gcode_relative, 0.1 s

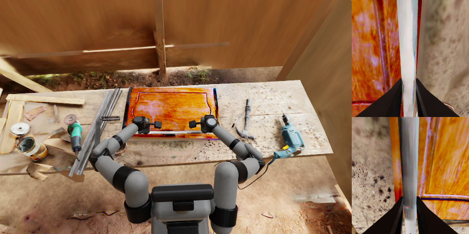R 478 -189 80, -2 0 -100, 100 -4 -2, 17. L 491 198 81, -1 -1 -100, -100 3 1, 17. Camera -109 20 1234, 52 -2 -85, -5 -100 -1

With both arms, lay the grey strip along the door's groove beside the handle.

T1 G91 G1 X7.3 Y3.7 Z-2.1 A-0.1 B-0.1 C-0.3 S0.0
T2 G91 G1 X9.4 Y3.7 Z-2.2 A0.2 B0.0 C-0.5 S0.0
